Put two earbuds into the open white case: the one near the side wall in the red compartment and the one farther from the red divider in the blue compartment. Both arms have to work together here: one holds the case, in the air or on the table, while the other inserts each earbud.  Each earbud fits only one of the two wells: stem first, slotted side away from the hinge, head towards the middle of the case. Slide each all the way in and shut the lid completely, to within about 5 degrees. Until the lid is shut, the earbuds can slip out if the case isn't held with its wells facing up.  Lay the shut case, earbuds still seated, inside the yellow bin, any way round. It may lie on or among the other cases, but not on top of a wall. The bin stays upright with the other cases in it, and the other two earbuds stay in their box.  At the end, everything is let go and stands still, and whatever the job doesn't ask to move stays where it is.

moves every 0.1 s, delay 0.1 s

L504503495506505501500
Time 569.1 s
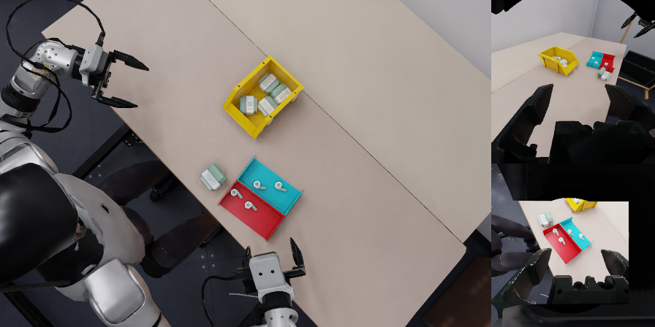C580 R512676245492562578596483523082e477659189 L448673326591535479479498402082e375670301

L508506489512510503500
L511507485516514504500
L511507483518516504500
L511507483518516504500
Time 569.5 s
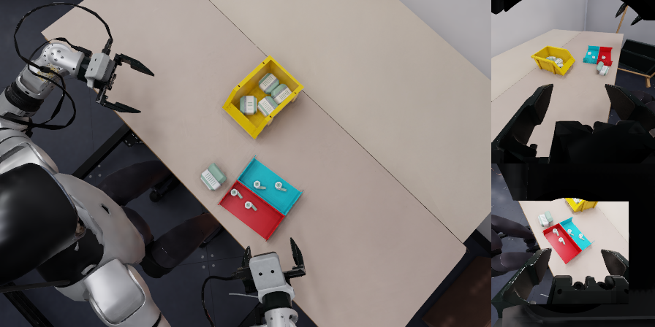C580 R512676245492562578596483523082e477659189 L450675322588540474467509406082e376669303

L511508484517516504500
L511508484517516504495
L511509484517515504495
L511509483517515504495
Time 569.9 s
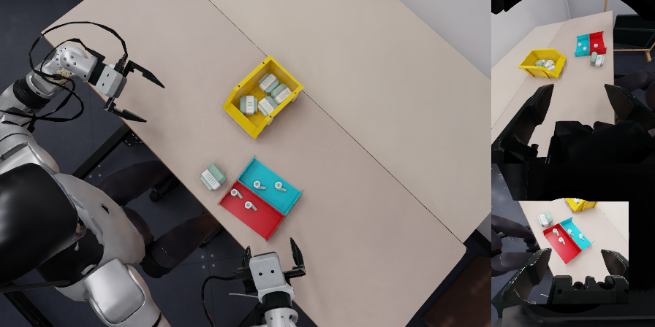C580 R512676245492562578596483523082e477659189 L455677316580551467449525418079e379667307

L511508484517515504500
L511508484518516503500
L511509484518516504500
L510509484517515504500
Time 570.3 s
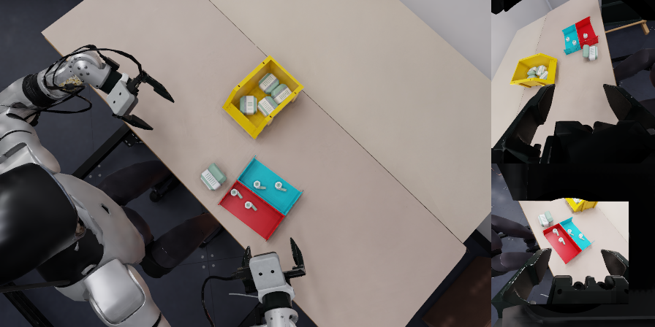C580 R512676245492562578596483523082e477659189 L459680311570561464434538435076e383665311

L510509485517515504500
L510509485517515504500
L510510485517515504500
L509510485517515505494
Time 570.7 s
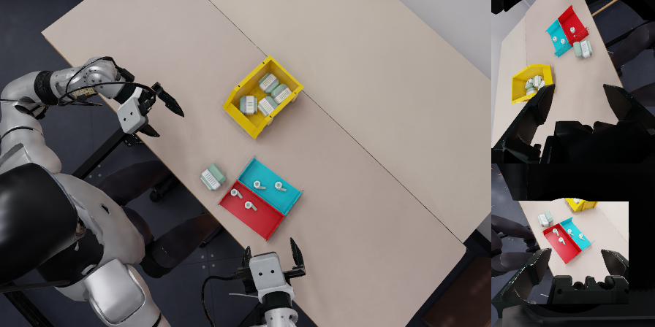C580 R512676245492562578596483523082e477659189 L463682305561571466422546458076e389663315

L509510486517514505494
L510510486517514505500
L509511486517514504500
L510510486517514504500
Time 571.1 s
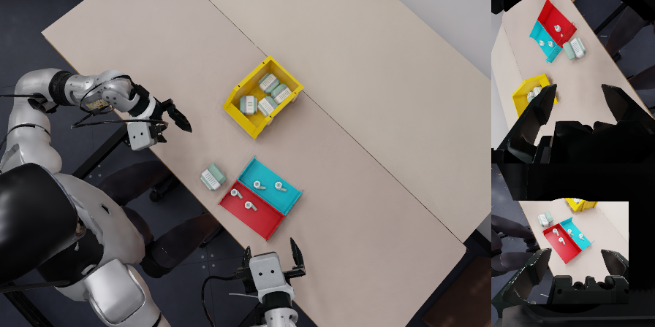C580 R512676245492562578596483523082e477659189 L466685299551581471414548483070e397661318

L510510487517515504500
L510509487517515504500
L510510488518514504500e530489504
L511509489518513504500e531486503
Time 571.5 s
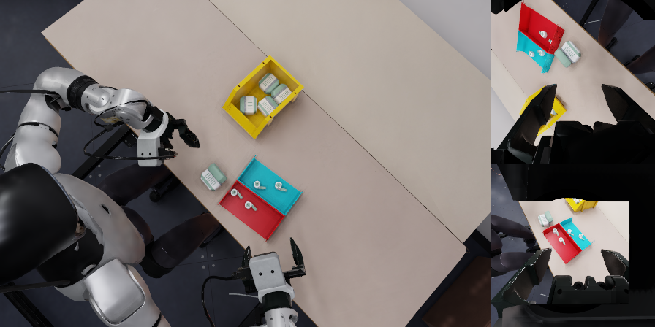C580 R512676245492562578596483523082e477659189 L470688293542588479411545510070e407661320

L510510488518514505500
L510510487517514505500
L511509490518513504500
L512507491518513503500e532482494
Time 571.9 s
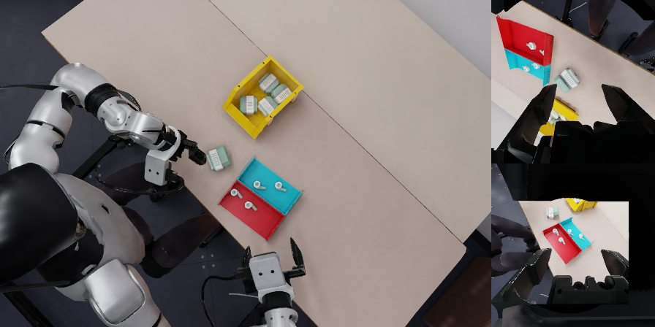C580 R512676245492562578596483523082e477659189 L473692288534593490413535535070e419657320

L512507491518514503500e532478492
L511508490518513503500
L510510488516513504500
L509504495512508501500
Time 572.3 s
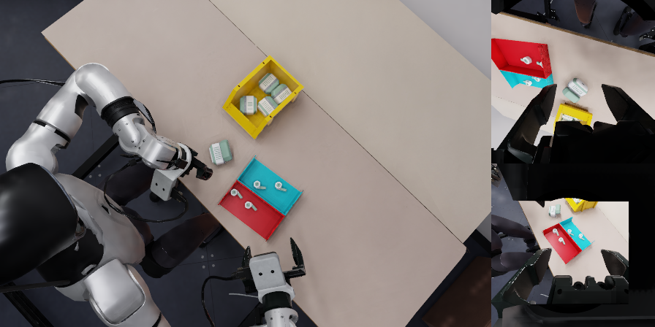C580 R512676245492562578596483523082e477659189 L476695283529596503421522557070e430651317

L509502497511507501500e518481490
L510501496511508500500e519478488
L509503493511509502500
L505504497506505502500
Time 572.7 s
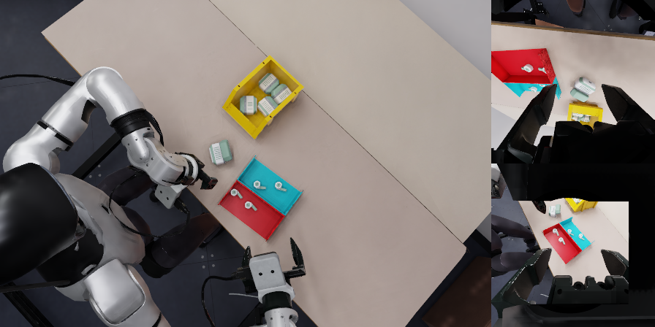C580 R512676245492562578596483523082e477659189 L479696280529595514428512568070e437647313

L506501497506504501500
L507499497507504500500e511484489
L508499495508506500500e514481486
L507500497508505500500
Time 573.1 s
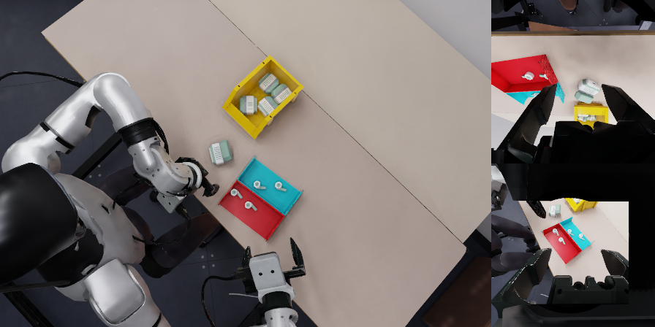C580 R512676245492562578596483523082e477659189 L480698278528594519433505574070e442644309

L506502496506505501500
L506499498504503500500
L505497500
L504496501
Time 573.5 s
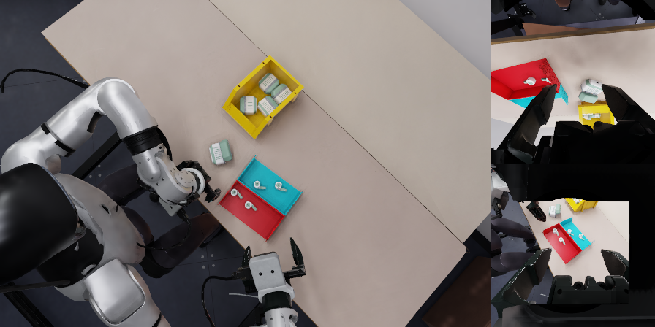C580 R512676245492562578596483523082e477659189 L481699277527594523437499577070e445642306

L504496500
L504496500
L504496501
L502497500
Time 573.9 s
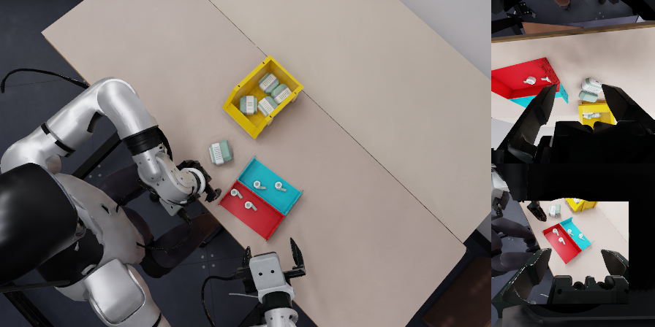C580 R512676245492562578596483523082e477659189 L481699277527593523437499578070e445642306

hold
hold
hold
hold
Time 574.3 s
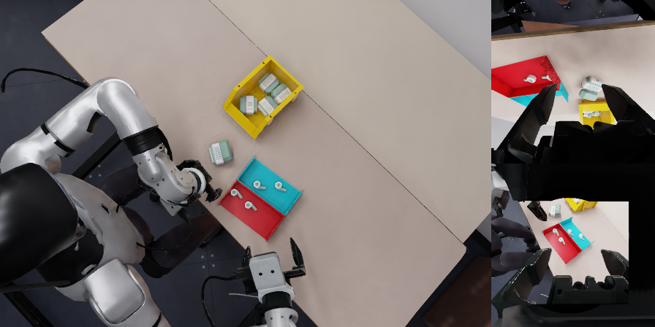C580 R512676245492562578596483523082e477659189 L482698278528593524437499577070e444641306

L504500511500508500500
L507500523500516500500
L507500529500521500500
L505501523500520501500
L505501519501517500500
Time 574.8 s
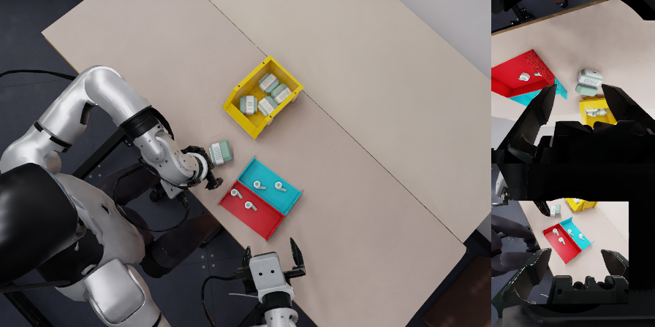C580 R512676245492562578596483523082e477659189 L483698284531593518450500587070e440639311

L503501512501511500500
L503500512501509500500
L503500511501508500500
L503500513501507500500
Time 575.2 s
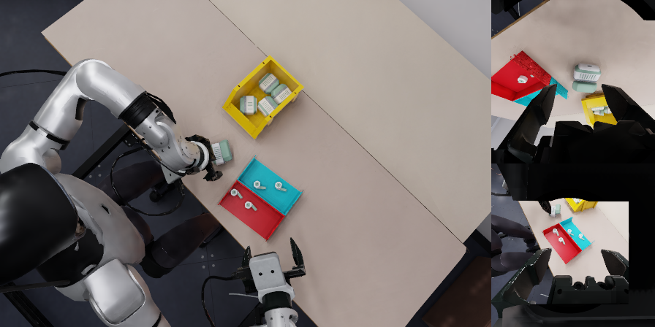C580 R512676245492562578596483523082e477659189 L484698288533594513463501593070e437637313

L503500511501506500500
L503499511501506499500
L503499511501506499500
L503500512501506500500
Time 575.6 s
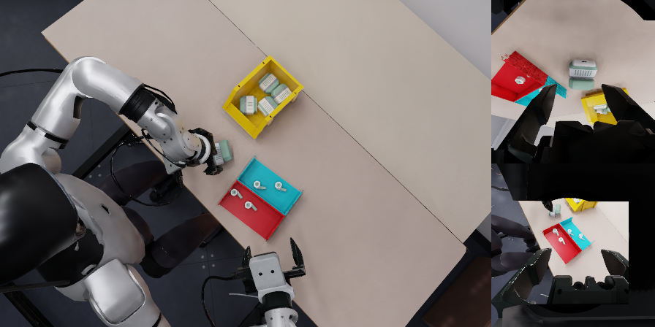C580 R512676245492562578596483523082e477659189 L485698291534594510470501596070e436636314

L502500509501504500500
L501500506
L500499504
L500499503
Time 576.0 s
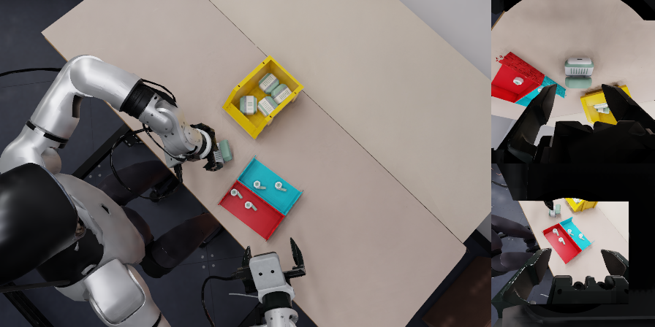C580 R512676245492562578596483523082e477659189 L485699293534594508475501597070e435636314

L500500503
L501500503
L501500502
hold
hold
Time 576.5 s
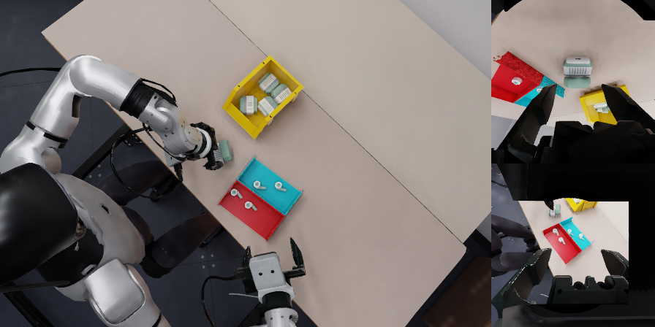C580 R512676245492562578596483523082e477659189 L485699294534593509475500597070e435636314

hold
L501508500
L502516499
L502521499
L500520500
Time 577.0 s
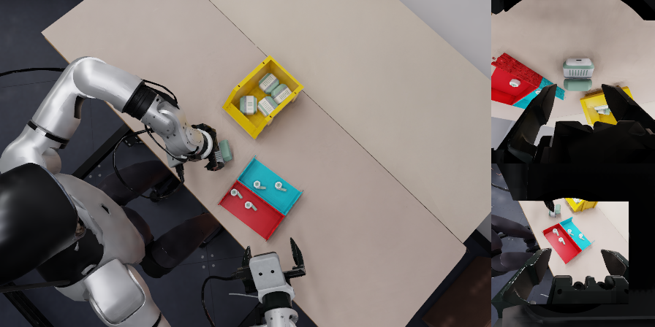C580 R512676245492562578596483523082e477659189 L486701293535593509475500597070e436638314

L500514500
L499512500
L499511500
L499512499
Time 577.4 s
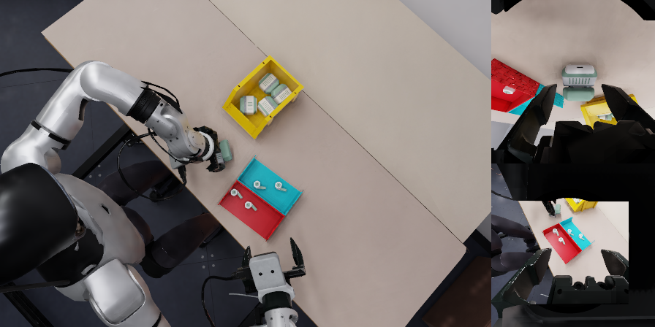C580 R512676245492562578596483523082e477659189 L486706294535593509475500597070e437641313

L499511499
L499508499
L499508500
L499508499
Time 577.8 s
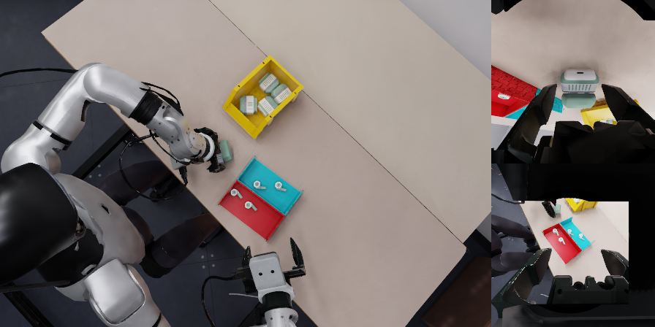C580 R512676245492562578596483523082e477659189 L486709294535593509475500597070e437642313

L499506499
L498503499
L498502498
L498502498
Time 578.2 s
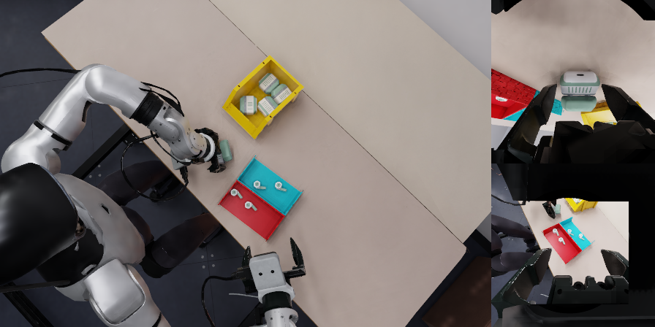C580 R512676245492562578596483523082e477659189 L486710294535593509475500597070e437643313

L498502498500500501460
L498502498500501501460
L499501499500501501460
L499501499500500500460
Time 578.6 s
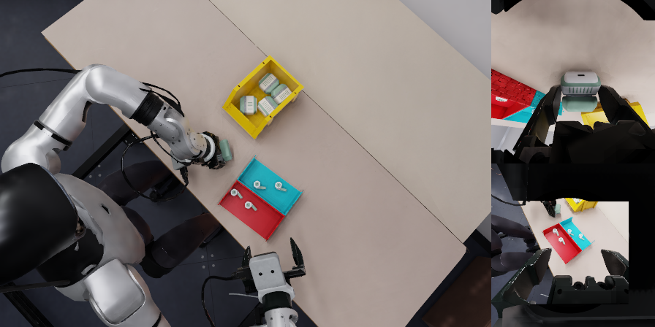C580 R512676245492562578596483523082e477659189 L486710294535593509475500597053e437643313

L498501499500500501460
L499501499500500500460
hold
hold
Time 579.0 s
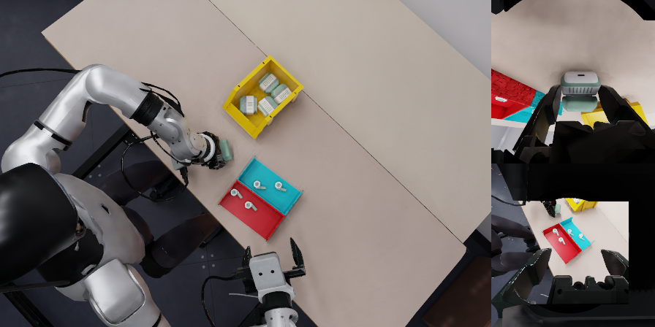C580 R512676245492562578596483523082e477659189 L486710294535593510474500597053e437643313

hold
hold
R498503503498498500495 L499486500
R496506507496496499495 L499470500499501499490
R496505506496497499500 L501471499
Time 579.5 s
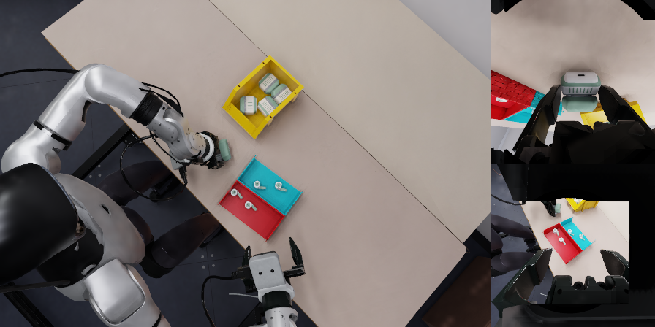C580 R512677245491563577596483524079e477658189 L485708294535593510475499597053e437642314

R496506507496496499493e502487497 L503472498497504491490
R495507508495496499494e503484497 L502472498495506485490
R493507511496494500491 L503470500495508479490
R493508511496495500494 L504473498494510477490
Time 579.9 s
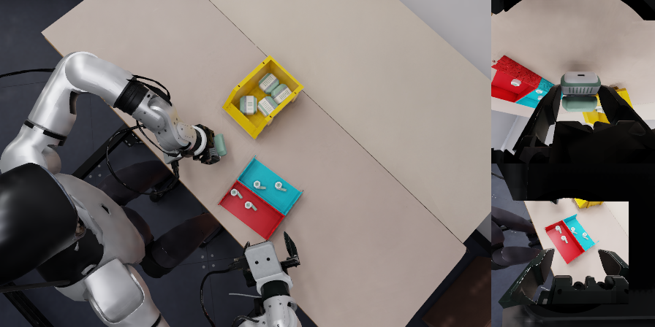C580 R511679247489568572594483530071e479655189 L484700295543590505478505597053e430638317

R493508511495494499491 L504477497494511477490
R493508510494494499493 L504477498495510477490
R494509510494495499491 L504476497495510477490
R495510509494495499494e507488504 L504475498495510477490
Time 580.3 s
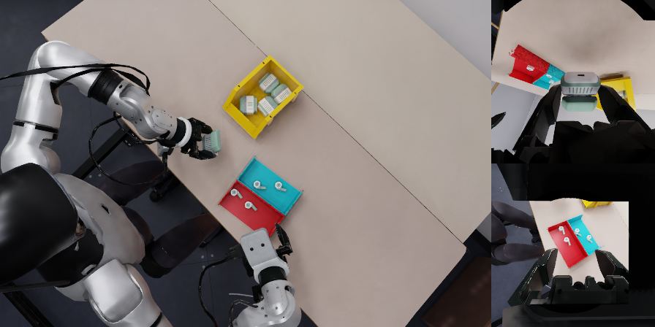C580 R508682251484572567591484538060e481653191 L484693295564577493491517598053e419638321

R494510509494495499491e507488505 L504475498495510477490
R493509510495494500493 L504475499495510476490
R493508511496495500491 L503475499495510476490
R494509510494495500493 L503474500496510476490
